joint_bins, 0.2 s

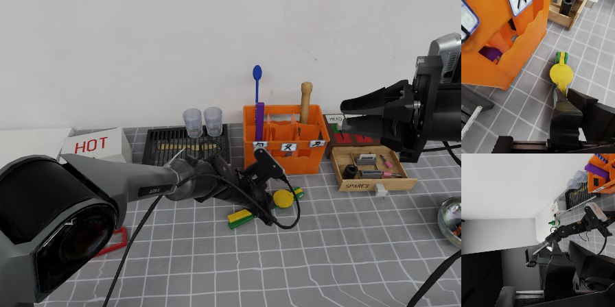R joints -6 73 -55 79 74 -10, 279 -113 352, 32 91 -25, -8 -24 -97, 24. L joints -37 120 -67 -58 17 74, 348 -33 40, 26 -51 -82, -89 -45 0, 15. Camera 11 35 589, 66 2 -75, 0 -100 -3

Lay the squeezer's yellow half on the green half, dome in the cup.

128 128 128 128 128 128 62 128 128 129 127 128 129 83
